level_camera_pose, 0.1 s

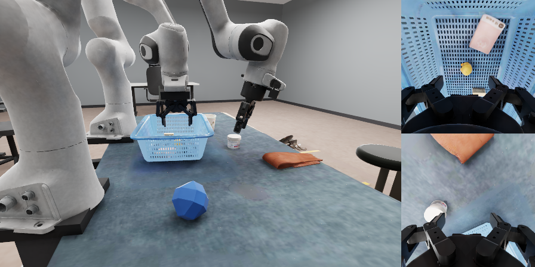R 135 190 664, -27 96 3, -39 -8 -92, 82. L -88 194 735, -2 97 24, -100 0 -10, 85. Camera 294, 0 30 95, 100 0 0
R534548416473596503461492408082 L478548434498597524400500490085

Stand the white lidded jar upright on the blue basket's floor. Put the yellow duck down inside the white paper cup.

R535548426469595510458496409082 L479548433498597524400500490085
